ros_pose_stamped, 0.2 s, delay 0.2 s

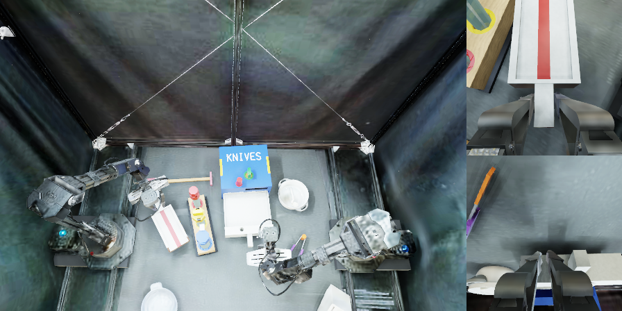R -15 -116 54, 56 6 -83, -7 100 3, 4. L 128 284 63, -46 -32 -83, -52 85 -4, 22. Camera -223 13 1228, 44 -1 -90, 1 -100 2
right_pose: {position: {x: -0.0149, y: -0.1163, z: 0.0539}, orientation: {x: -0.031, y: 0.955, z: 0.023, w: 0.293}}
right_gripper: {position: 0.0044}
left_pose: {position: {x: 0.1278, y: 0.2842, z: 0.0630}, orientation: {x: 0.254, y: -0.923, z: 0.096, w: 0.273}}
left_gripper: {position: 0.0218}

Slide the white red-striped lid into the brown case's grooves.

right_pose: {position: {x: -0.0076, y: -0.1206, z: 0.0528}, orientation: {x: -0.031, y: 0.953, z: 0.017, w: 0.300}}
right_gripper: {position: 0.0037}
left_pose: {position: {x: 0.1171, y: 0.2905, z: 0.0208}, orientation: {x: 0.253, y: -0.920, z: 0.084, w: 0.286}}
left_gripper: {position: 0.0000}
